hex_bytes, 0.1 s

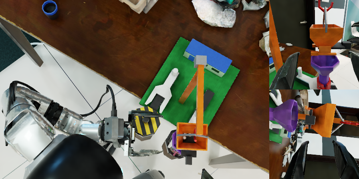R 159 796 -5, -29 -1 96, -10 -99 -3, 36. L 56 806 88, 97 -23 -4, -4 1 -100, 76. Camera 987, 0 97 24, 100 0 0

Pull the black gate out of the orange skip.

8107F88517F681280D8847FF7FB8027F8805810000
